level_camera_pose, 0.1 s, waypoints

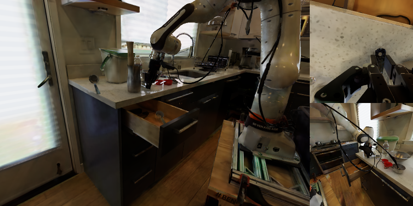R -27 239 932, -24 97 -8, -49 -19 -85, 16. Camera 267, 2 35 94, 100 -6 0
R493560483476597492451481415016

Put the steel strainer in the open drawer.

R501550484477597492451481415000
